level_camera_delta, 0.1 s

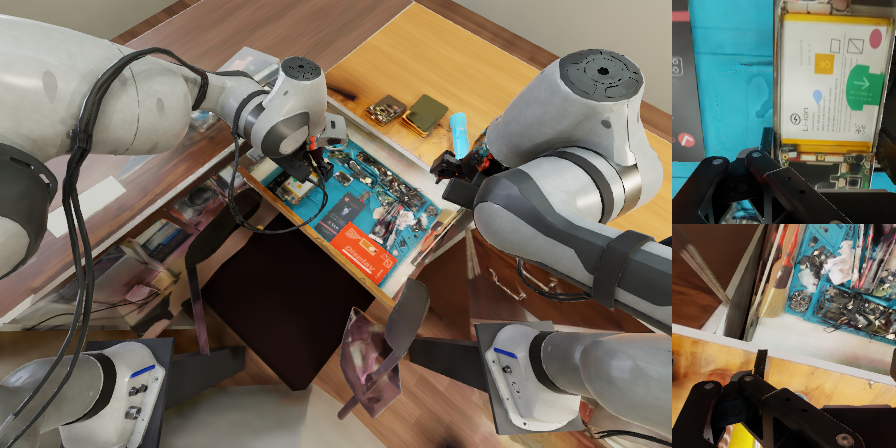R 281 516 281, 8 98 17, -91 0 42, 88. L -47 682 413, 0 100 1, -77 -1 64, 71. Camera 734, 3 93 35, 100 -3 0

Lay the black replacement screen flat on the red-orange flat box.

R477519503497504501500 L480491518499500500460
